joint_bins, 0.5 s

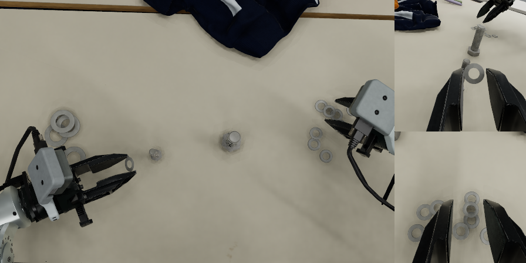R joints -43 -54 18 24 19 20 64, 347 -194 41, 40 62 -68, 85 -53 2, 26. L joints -18 40 4 -1 -33 19 -67, 276 110 75, 35 -91 -20, -89 -39 23, 19. Camera 241 10 683, 13 0 -99, -3 -100 0

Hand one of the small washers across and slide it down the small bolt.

102 132 153 119 114 185 122 80 144 122 125 105 155 104 150 0
